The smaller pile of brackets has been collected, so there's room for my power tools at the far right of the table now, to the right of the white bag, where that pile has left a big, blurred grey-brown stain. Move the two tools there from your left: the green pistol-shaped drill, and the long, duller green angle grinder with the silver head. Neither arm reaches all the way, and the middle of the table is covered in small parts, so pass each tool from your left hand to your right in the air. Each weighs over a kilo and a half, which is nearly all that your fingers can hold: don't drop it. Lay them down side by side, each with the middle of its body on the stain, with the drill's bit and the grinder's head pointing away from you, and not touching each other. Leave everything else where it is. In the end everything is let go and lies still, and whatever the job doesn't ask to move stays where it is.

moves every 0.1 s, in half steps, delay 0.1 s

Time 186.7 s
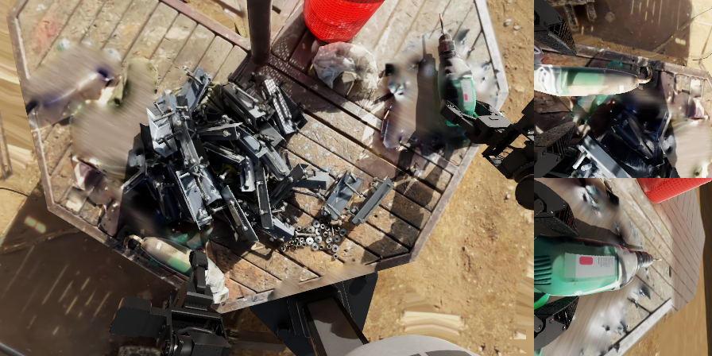C587 R641678320488562577599511507082e643587199 L451655202461590521543497590093e465568108

R524490521507504488490 L500512496499498502500
R525492519507504488490 L499512493499496502500
R522492514505502489490 L502508496
R523494512504502491490 L501506498497498501500
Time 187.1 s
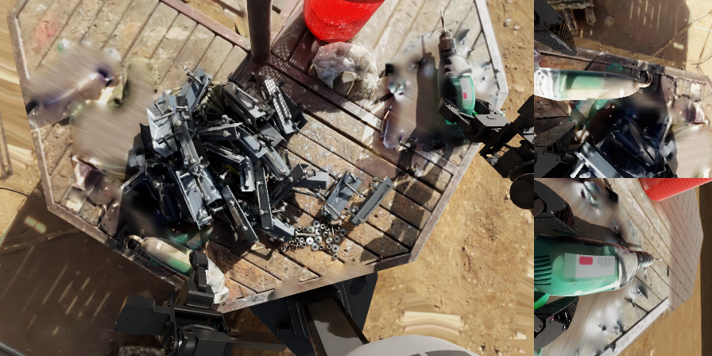C587 R641678321489561578599509507082e642587200 L450657201459589520541499591093e467570109

R523496512504502491490 L499508497
R522494509504504491490 L503506499
R523494507502504490490 L503502499
R521494507502502490490
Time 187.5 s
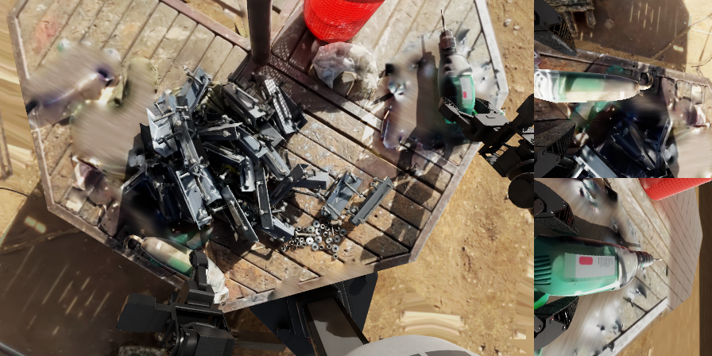C587 R641678321490561579600508506082e642587200 L450658201458589518541501591093e467570109

R521494507503502493490
R521494507503502493490
R521494507502502494490
R515494506
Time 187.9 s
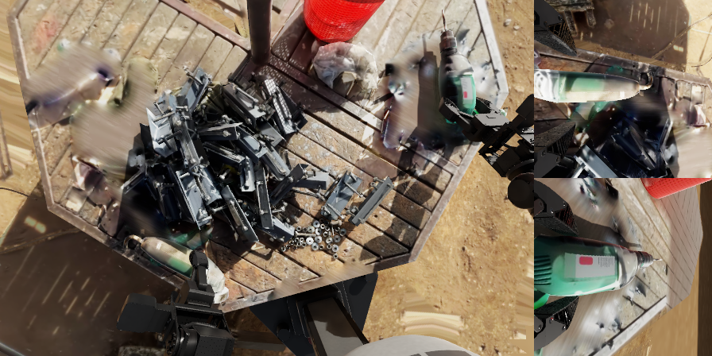C587 R642679322492561579600505506082e642587200 L450658201458589518541500591093e467570109

R511494505
R507494505
R505494504
R503496503
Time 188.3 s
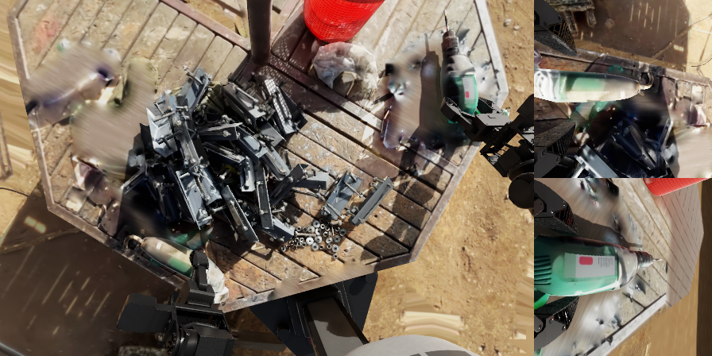C587 R643679322493561579600504506082e642587200 L450658201459589518541500591093e467570109

R500496504
R498496504
R498496504
R498496504
R498496504
R498496504
R498496504
R499496502
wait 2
